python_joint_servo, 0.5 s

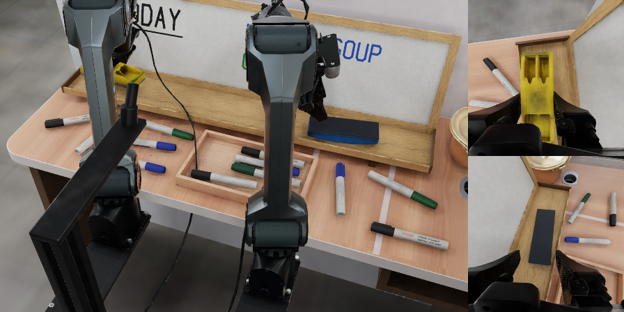R joints 16 103 -72 -32 67 108, 354 -135 110, 19 -47 -86, -96 -29 -5, 66. L joints 20 110 -83 17 64 -71, 340 359 85, -2 27 -96, 100 -5 -3, 48. Camera -516 -281 765, 68 27 -68, 36 -93 0
right.servo_j([0.275, 1.802, -1.256, -0.561, 1.178, 1.891])
right.gripper.move(0.066)
left.servo_j([0.353, 1.922, -1.449, 0.293, 1.116, -1.248])
left.gripper.move(0.048)

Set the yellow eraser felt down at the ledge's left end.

right.gripper.move(0.065)
left.servo_j([0.375, 1.959, -1.539, 0.280, 1.167, -1.288])
left.gripper.move(0.005)
